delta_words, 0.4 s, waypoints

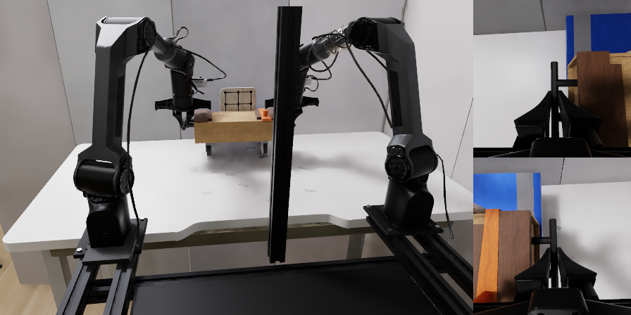R 166 343 1076, -2 92 38, 100 -1 9, 12. L -162 341 1044, -5 92 39, 99 2 10, 12. Camera 475, 0 40 92, 100 0 0

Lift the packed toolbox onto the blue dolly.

R up 18 away 30 tipaway 3 tipleft 1 close 12 L up 18 away 26 tipaway 3 close 12
